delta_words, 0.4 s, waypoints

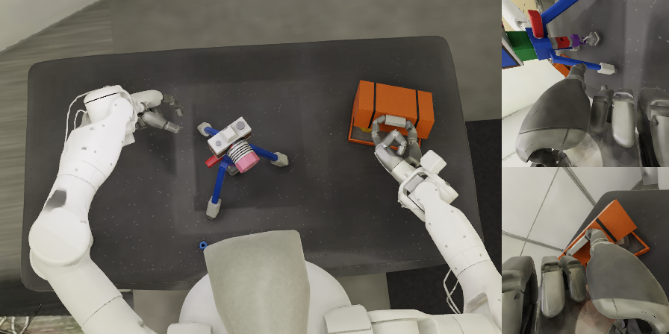R 361 1402 469, 22 4 98, 98 1 -22, 49, tips -52 -69 198, -50 -126 197, -23 -77 97, -4 -81 91, 15 -88 82. L -180 1392 459, 62 70 -35, -19 57 80, 59, tips -50 65 200, -50 136 199, -21 75 100, -1 76 94, 18 83 84. Camera 1538, 0 97 24, 100 0 0

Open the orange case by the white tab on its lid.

R right 4 up 13 away 19 tipnear 2 tipleft 1 close 6t500501500i500499500 L right 0 close 1i500500500
